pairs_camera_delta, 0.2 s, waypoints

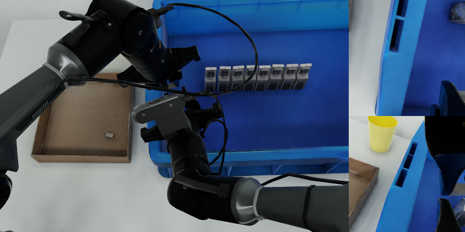R 4 -36 627, -9 -68 73, 93 -32 -18, 29. L -9 -66 629, 27 25 93, 93 -31 -19, 15. Camera 715, -6 -45 -89

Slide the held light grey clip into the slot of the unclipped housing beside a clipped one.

R: position x=-2 y=-3 z=+1 rotation rx=-0.1 ry=-0.1 rz=-0.2 grip=+1 | L: position x=-1 y=-6 z=-2 rotation rx=+1.4 ry=-0.4 rz=+0.2 grip=-3
